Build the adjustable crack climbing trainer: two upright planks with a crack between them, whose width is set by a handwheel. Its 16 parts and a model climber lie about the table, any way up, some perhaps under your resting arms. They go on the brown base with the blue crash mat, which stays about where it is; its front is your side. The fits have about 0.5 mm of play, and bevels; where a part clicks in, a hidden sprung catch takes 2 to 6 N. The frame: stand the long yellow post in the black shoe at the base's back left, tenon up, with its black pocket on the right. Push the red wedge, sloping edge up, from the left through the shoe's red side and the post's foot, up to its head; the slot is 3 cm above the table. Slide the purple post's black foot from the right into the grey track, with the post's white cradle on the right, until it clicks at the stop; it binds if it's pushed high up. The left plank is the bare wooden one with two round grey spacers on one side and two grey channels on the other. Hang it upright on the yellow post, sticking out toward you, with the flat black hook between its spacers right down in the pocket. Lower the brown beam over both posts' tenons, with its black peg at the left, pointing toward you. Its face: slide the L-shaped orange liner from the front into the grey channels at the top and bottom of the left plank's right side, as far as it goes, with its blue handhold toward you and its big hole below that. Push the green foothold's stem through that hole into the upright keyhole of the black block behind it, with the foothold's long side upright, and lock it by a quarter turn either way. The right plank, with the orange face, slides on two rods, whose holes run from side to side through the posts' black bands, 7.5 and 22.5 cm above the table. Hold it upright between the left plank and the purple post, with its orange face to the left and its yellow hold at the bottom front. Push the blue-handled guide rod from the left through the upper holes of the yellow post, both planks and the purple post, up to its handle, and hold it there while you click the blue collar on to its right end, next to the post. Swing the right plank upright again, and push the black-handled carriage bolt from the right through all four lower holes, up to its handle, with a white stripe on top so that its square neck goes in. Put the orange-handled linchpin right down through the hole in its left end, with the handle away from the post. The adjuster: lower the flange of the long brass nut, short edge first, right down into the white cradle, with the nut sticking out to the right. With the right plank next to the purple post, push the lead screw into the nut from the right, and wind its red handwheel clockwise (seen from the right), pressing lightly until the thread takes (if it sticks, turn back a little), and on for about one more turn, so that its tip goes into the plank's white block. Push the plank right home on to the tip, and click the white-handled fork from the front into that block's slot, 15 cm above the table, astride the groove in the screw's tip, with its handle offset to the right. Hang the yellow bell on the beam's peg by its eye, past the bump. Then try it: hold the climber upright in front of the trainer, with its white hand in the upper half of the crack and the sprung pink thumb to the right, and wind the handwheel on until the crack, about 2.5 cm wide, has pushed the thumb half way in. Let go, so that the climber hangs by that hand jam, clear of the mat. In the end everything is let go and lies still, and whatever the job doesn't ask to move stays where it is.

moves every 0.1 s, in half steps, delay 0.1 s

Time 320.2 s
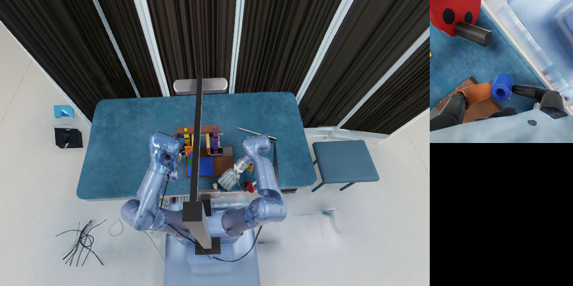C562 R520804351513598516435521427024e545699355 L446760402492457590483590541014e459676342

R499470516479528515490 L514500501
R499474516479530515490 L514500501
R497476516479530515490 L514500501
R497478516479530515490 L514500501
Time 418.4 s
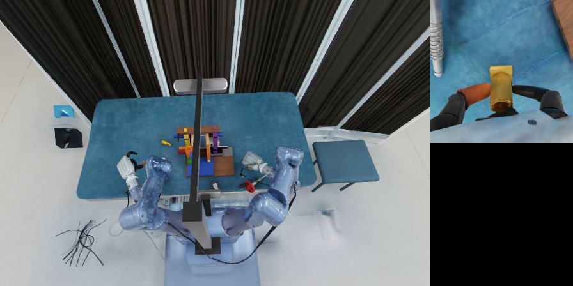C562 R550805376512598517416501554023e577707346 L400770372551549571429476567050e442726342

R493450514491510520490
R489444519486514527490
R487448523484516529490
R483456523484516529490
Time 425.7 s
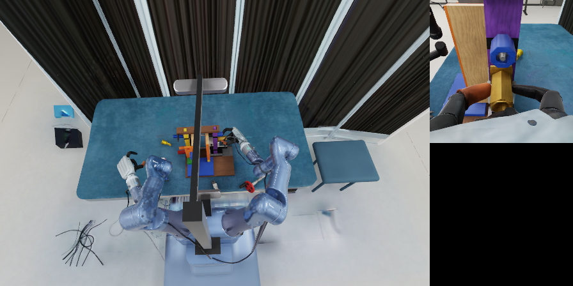C562 R507774403404528495495501600024e570703350 L400770372551549571429476567051e442726342

R500516498
R500516498
R500516498
R500520496
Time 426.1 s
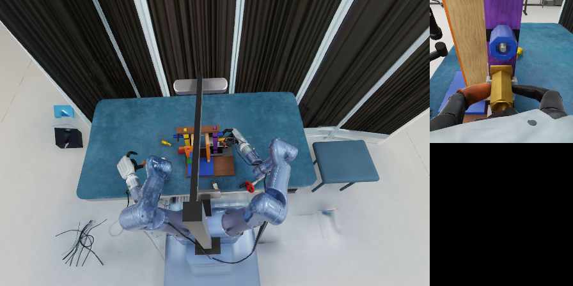C562 R508776403404527495495500600024e570705350 L400770372551549571429476567051e442726342

R500500500500500500490
R500500500
hold
hold
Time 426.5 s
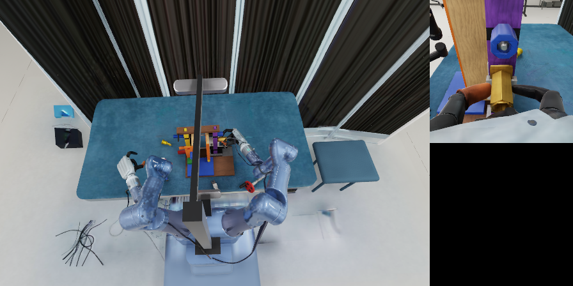C562 R508776403404527495495500600024e570705350 L400770372551549571429476567051e442726342

hold
R500502498500502498490
R502502498
R502506498
R502510500
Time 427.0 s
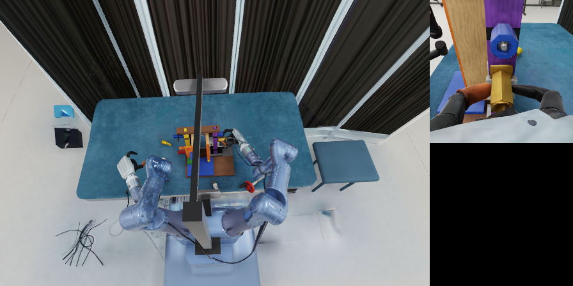C562 R508777403404528496496500600024e570706350 L400770372551549571429476567051e442726342

R502512498
R502514498
R500500500500500500490
hold
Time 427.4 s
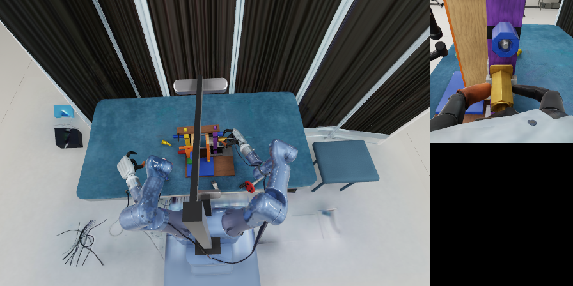C562 R508777403404527496496499600024e570707350 L400770372551549571429476567051e442726342

R502500498
hold
hold
hold
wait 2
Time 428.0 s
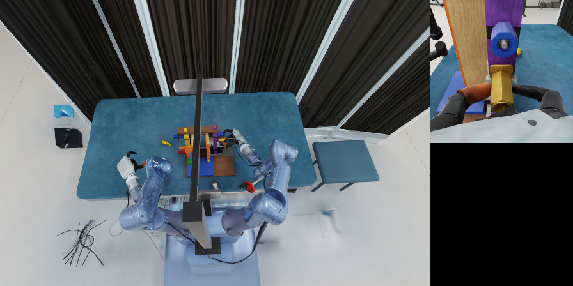C562 R508777403404527496496499600024e570706350 L400770372551549571429476567051e442726342

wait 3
R500500500500500498514
R502500498500500498508
R502500498500500498510
hold
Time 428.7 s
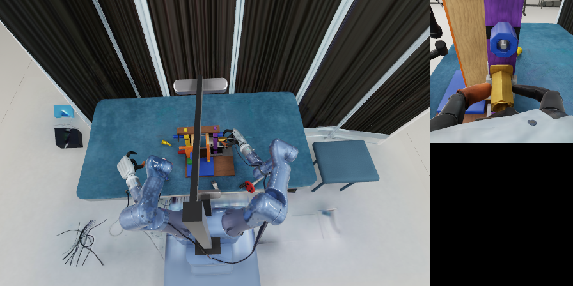C562 R508777402404528496496499600024e570706350 L400770372551549571429476567051e442726342

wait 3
R500504500
R500508500
R498510500
R500514498
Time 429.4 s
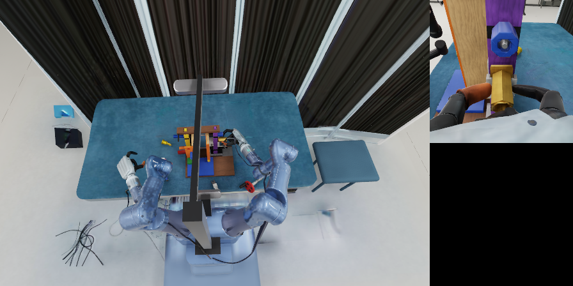C562 R508777403404528496496498600024e570707350 L400770372551549571429476567051e442726342

R500516496
R498520496
R498518496
R500516496
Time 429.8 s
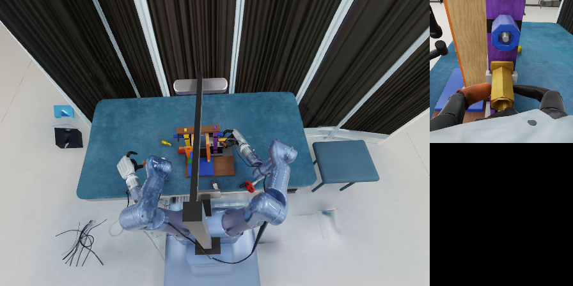C562 R508779403404528497496498600025e570708350 L400770372551549571429476567051e442726342

R500500500500500500500
R500500500
hold
hold
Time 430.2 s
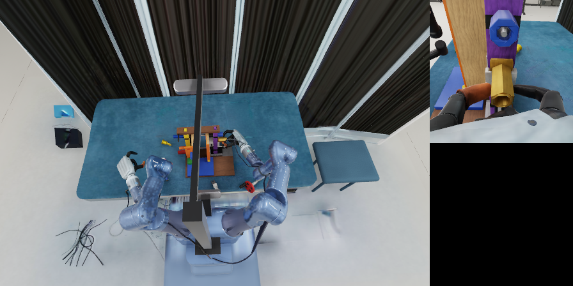C562 R509780403404528497496498600025e570709349 L400770372551549571429476567051e442726342

hold
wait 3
R498496500500500500507
R498494500500500500507
R494492500500500500506
